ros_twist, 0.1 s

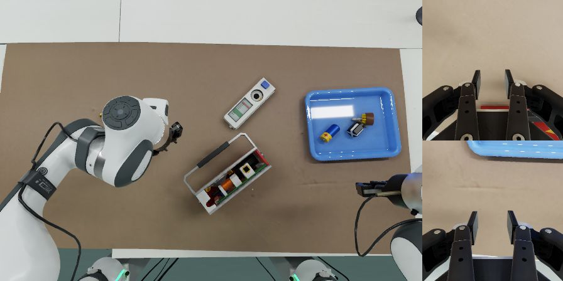R 388 -439 221, 0 0 -100, 10 -100 0, 38. L 509 132 124, -8 -7 -99, 63 -77 1, 36. Camera 440 -9 867, 11 1 -99, 1 -100 0

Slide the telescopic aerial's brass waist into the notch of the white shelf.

right_twist: {linear: {x: 0.000, y: 0.000, z: 0.000}, angular: {x: 0.00, y: 0.00, z: 0.00}}
right_gripper: {position: 0.039}
left_twist: {linear: {x: 0.035, y: 0.138, z: -0.033}, angular: {x: 0.13, y: -0.15, z: 0.02}}
left_gripper: {position: 0.036}
